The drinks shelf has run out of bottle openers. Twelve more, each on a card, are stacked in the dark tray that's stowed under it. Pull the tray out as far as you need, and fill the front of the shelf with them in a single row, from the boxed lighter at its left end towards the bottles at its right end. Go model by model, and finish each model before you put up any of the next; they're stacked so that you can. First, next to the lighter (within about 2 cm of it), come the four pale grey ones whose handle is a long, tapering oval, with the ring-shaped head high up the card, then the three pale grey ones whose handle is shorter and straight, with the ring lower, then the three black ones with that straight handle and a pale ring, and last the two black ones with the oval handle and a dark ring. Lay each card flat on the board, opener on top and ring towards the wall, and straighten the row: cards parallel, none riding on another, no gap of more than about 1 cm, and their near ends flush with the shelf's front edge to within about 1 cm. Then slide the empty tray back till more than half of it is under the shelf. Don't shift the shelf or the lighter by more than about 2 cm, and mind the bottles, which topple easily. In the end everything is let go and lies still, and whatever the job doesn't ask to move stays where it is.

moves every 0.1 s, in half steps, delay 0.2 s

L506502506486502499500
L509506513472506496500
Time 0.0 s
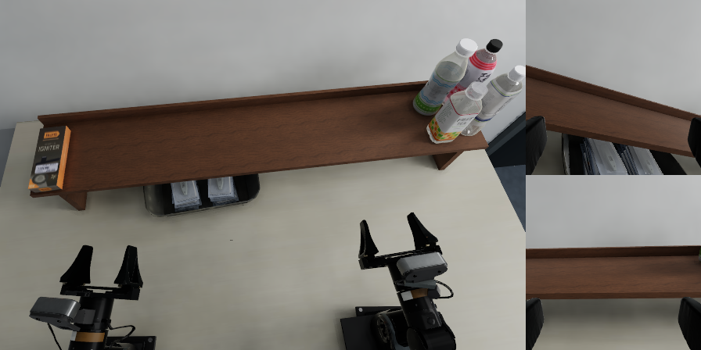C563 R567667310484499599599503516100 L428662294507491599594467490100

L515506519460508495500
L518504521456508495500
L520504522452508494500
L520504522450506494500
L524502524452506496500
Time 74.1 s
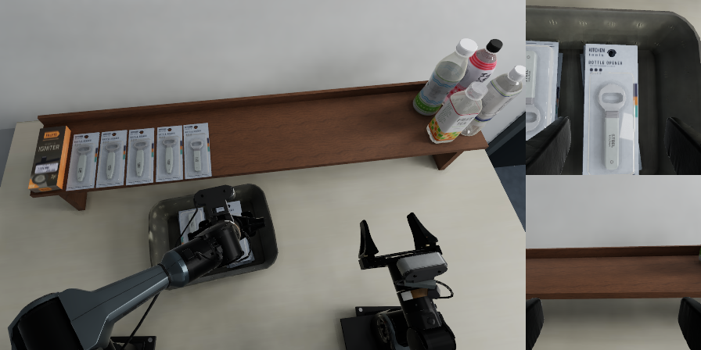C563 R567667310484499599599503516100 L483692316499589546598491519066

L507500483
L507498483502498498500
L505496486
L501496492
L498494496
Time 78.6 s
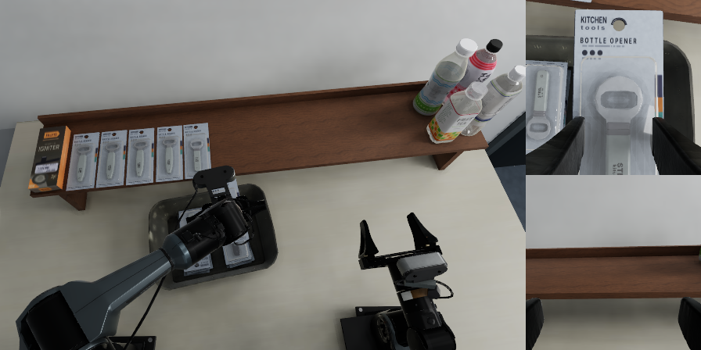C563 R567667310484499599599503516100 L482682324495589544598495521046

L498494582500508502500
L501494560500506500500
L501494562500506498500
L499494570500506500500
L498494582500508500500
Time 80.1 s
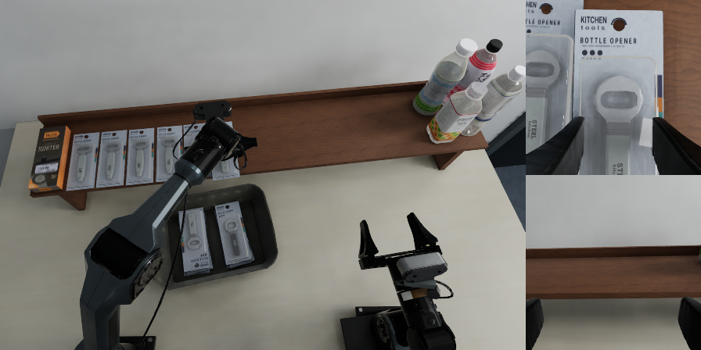C563 R567667310484499599599503516100 L477683363494590543599499515046

L505486516502504496500
L503486518
L503486518
L503486512
L506486504
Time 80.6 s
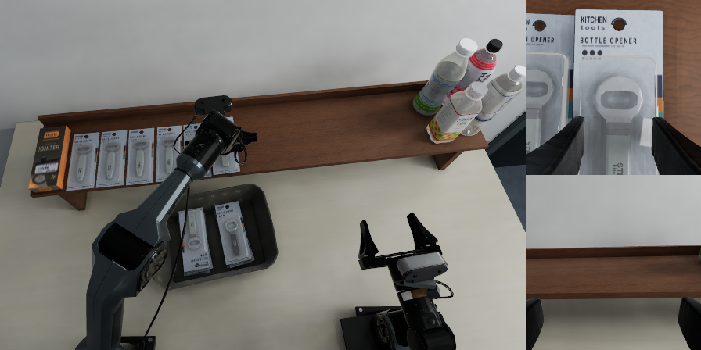C563 R567667310484499599599503516100 L477684367495590544599499514046

L506486500
L506484498
L506484498
L506484498
L504488500
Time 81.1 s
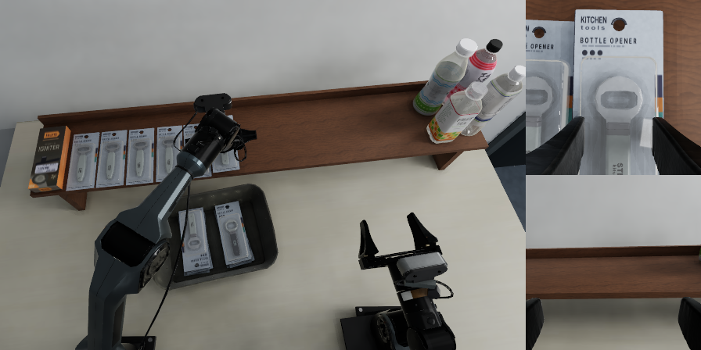C563 R567667310484499599599503516100 L477684368495590544599499514046

L504490500
L502492500
L500494498
hold
hold
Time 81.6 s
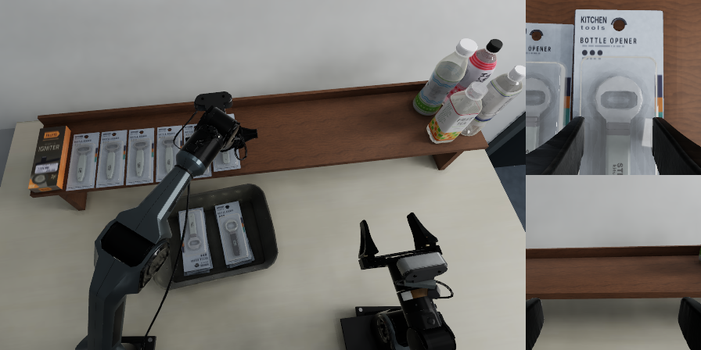C563 R567667310484499599599503516100 L478683368496590544599498513046

L498518500498502502500
L498538500494502504500
L500546502494502504500
L504548506
L504538506
L502526504
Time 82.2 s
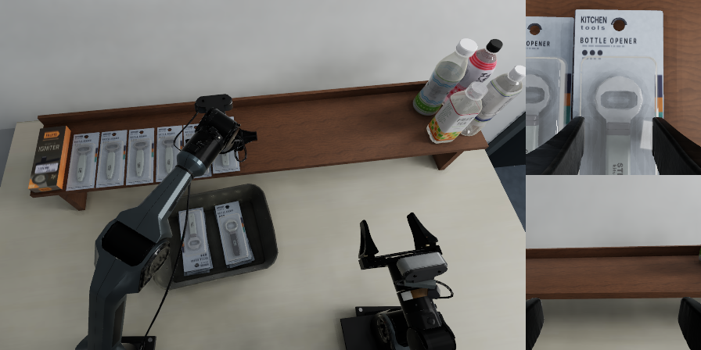C563 R567667310484499599599503516100 L477685367496590542599499512046

L502518504
L502514504
R488494505488494503467 L500514504
R475490508477490508467 L502514504
R461482513467484512481 L500512502
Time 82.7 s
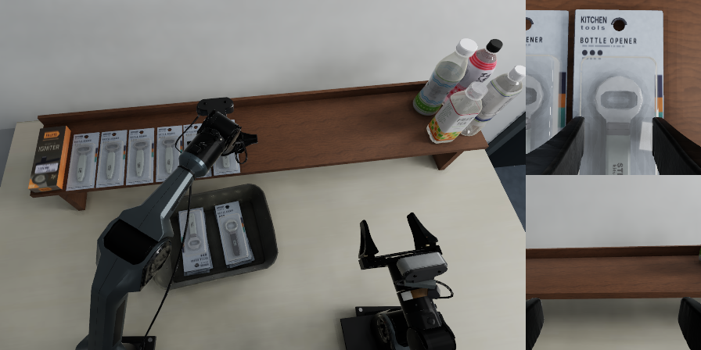C563 R567667310484500599599503516093 L478688368496591542599499512046

R453480516461482515500 L500510502
R444480518457480513500 L500504502500500502514
R438480517455480509500 L500502502500500502513
R438482517457482507500 L498470498504500498507
R438482519459486509500 L496438498510500497500
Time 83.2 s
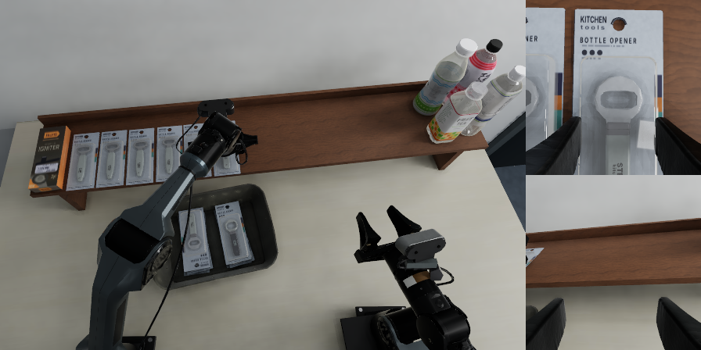C563 R558663313471521593595515526068 L478690368496591541599500512054

R455490515469492506500 L494434496510500497500
R455494515470494500500 L474438478508500499509
R448498518466494495500 L451450462502500500509
R455498517468494496500 L447464460500500500505
R453498516470494496500 L441478459
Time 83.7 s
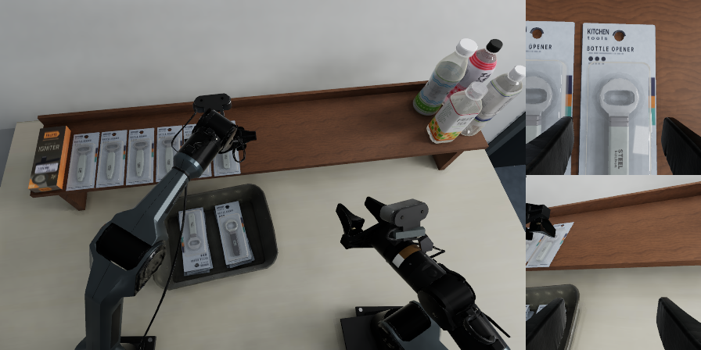C563 R547659316460542581591528531068 L476682366497589545599497512064

R447500516470494494500 L439488453
R437500515468492494500 L436494447500502500500
R432502519469494492500 L434494445
R428506519471494490500 L434494445
R424510518471496490500 L436494447
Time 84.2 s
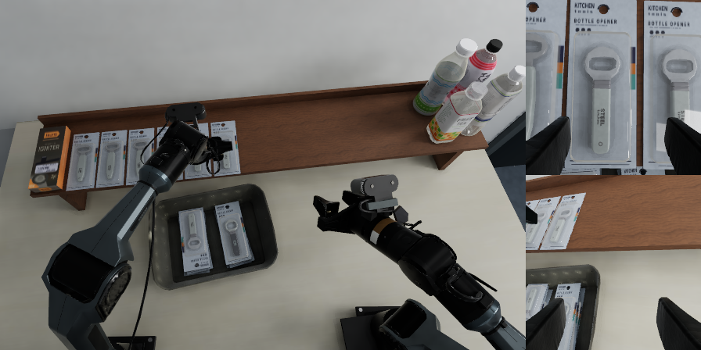C563 R535658319457559568590531529068 L462680356496590544599498512066

R423516514473498488500 L436494447502502500500
R421522512473498484500 L438494447
R421520510475498484500 L438496447
R445516508483500489500 L457496463
R445518506487500489500 L457496463
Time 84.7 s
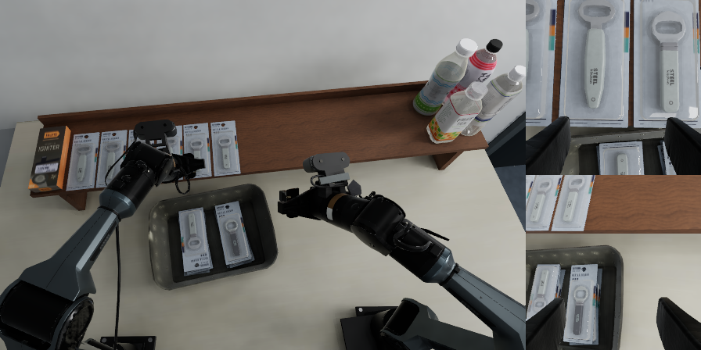C563 R518662323461575553592530526068 L448679345495590544599499512066

R438524501487500487500 L451496458500500500500
R426528502485500485500 L442496449
R448522502489502487500 L457496463
R450524498491502487500 L457496463
R442528496491502487500 L451498458
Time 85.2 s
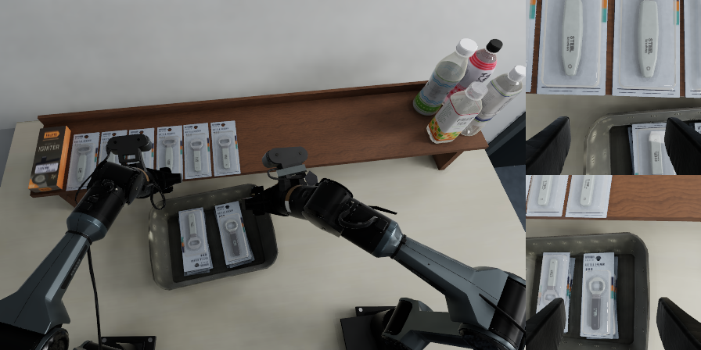C563 R503666323466583543594526524068 L436679336495590544599499513066

R432532495491502485500 L442498449
R450526496493502487500 L459498463
R452528492495502488500 L459498463500504502500
R447532488497502488500 L453498456
R437538487497504488500 L442498447
